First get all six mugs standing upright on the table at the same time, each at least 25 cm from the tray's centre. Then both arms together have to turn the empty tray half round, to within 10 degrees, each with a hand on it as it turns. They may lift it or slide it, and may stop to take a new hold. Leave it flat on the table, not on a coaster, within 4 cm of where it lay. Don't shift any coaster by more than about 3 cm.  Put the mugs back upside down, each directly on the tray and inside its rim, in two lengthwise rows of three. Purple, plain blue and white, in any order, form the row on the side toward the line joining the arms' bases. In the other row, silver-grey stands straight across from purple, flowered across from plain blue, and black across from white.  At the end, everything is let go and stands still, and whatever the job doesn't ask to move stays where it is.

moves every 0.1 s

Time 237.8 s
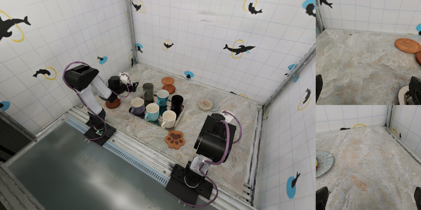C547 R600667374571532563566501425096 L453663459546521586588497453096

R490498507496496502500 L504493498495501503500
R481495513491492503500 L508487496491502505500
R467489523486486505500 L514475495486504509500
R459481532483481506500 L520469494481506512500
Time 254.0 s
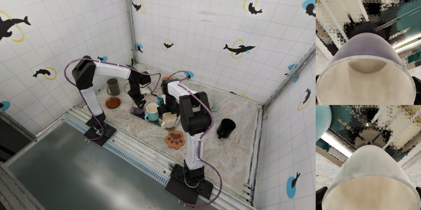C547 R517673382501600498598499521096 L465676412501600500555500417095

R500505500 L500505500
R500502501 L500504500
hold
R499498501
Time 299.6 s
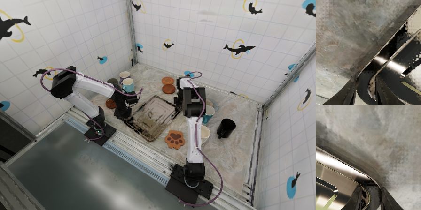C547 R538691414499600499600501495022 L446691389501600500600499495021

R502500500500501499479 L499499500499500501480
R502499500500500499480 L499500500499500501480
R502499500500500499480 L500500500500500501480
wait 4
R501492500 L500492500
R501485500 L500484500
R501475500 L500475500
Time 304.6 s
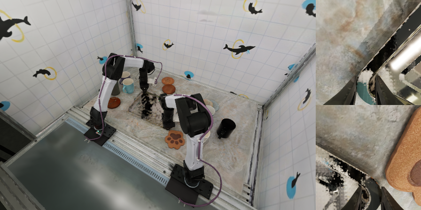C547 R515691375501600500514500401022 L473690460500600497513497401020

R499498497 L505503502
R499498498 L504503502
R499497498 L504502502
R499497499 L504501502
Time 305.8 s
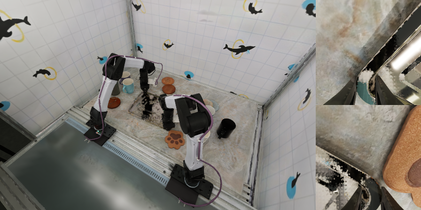C547 R515691374501600499513499401021 L474691460500600498512498401020

R500497500
R500497501
R499498501
R499498502 L499499502
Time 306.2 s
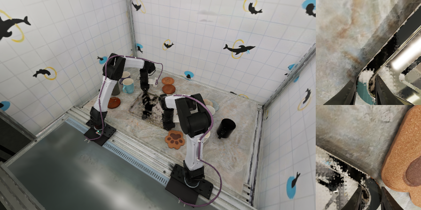C547 R515691373502600499513499401021 L474691460500600498512498401020

R499498502 L499499502
R499499502 L499499502
R499499502 L499499502
R499499502500500501527 L499499502500499500537
R499499502500500501527 L499499502500499500537
R499499502501500501522 L499499501500502500528
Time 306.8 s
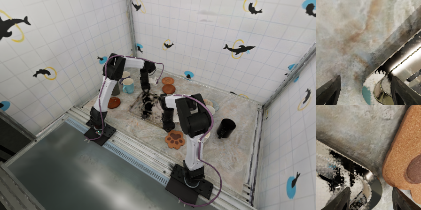C547 R514690374500600499512499401047 L475691462501600502521501402056

L496500496497507501500
L496500494497509501500
R502502500 L496499494496509501500
R502497500 L496491494497509501500
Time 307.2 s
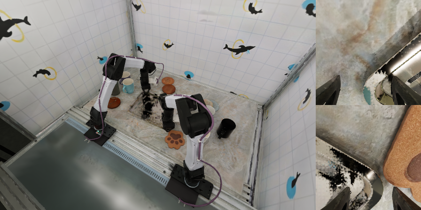C547 R514690374500600500512500401047 L475691462501600502521502402056

R502491500 L496482495497508502500
R501486500 L497472496498507501500
R501481500 L498463498499506500500
R502478498499499499509 L496453496498505501500
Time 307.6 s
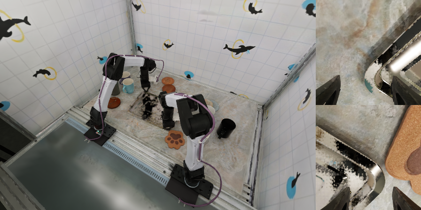C547 R514686375500600501512501401049 L475685462500600500518500402056

R503477496498499499509 L496442495498505501500
R503473495497499499521 L490435495499499500500
R503469494497499499516 L481437492498493501500
R503466494497499499523 L468446489497484502500
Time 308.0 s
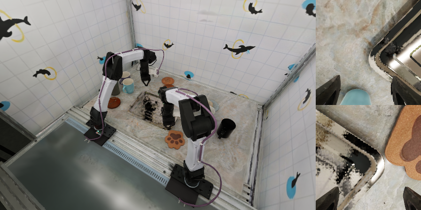C547 R513677376499600502512502401075 L475670463500600501521501402056

R504466493497499499516 L461449492497475501500
R505471492496499498517 L456454494499469500500
R505476491496499498509 L458458496500467499500
R505487491496499498505 L460467495501467499512
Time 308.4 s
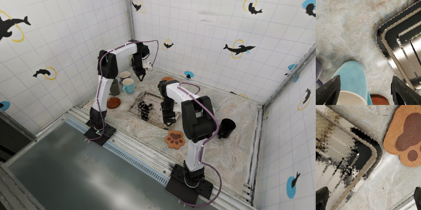C547 R513668376499600502512503401095 L465661463499600499546500411056

R505494492496499499500 L461475494500467500512
R504498493497499499500 L461485493499466500518
R503499496 L461491494499466500513
R503499498 L462495495499466500517
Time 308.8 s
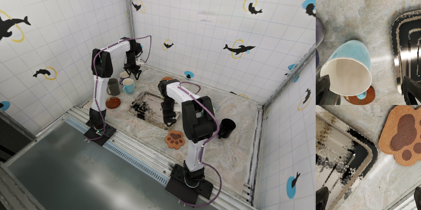C547 R514667375500600500512500401096 L453658463499600497577499436082

R503499498 L464495498501467499511
R502498499 L471495500503472498511
R501498499 L477495501504477498506
L488493501505486498500
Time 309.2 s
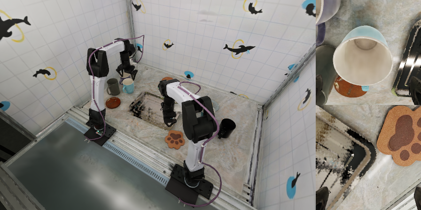C547 R514667374500600499513499401096 L444659462498600495592500460095

L495492501505493498500
L498491501504497498500
L498491500504499498500
L498490500504500498500
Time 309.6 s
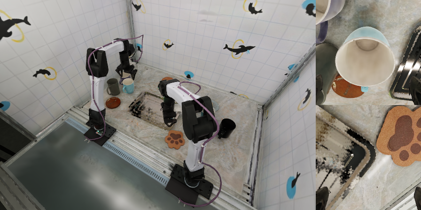C547 R514667374500600499513499401096 L443659462499600497594500465095

L498492499503501498500
L498495500
hold
L499502500
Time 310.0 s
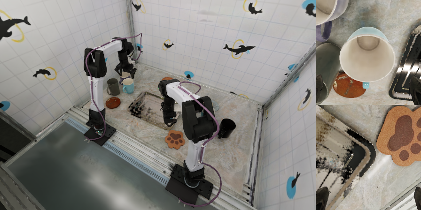C547 R514666374500600499513499401096 L443657462500600500594500466095

hold
hold
hold
L500512500
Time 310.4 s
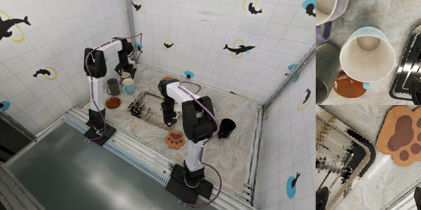C547 R514666374500600499513499401096 L443657462500600499594500465095

L501523500
L501532501
L502533504
L503531507503500499500
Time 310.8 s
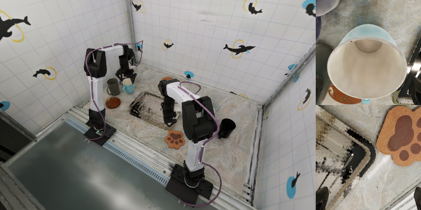C547 R514666374500600499513499401096 L442668460499600496594500465095

L504529508504500498500
L504518508504500498500
L504509508503500499500
L503502507
